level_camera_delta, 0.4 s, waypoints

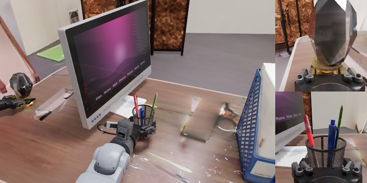R 31 571 660, 38 25 89, 92 0 -39, 81. L -527 616 872, 54 28 79, 83 0 -56, 45. Camera 637, 0 55 83, 100 0 0

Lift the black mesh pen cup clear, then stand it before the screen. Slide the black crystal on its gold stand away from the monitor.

R500500500500500500494 L499498504503500498455
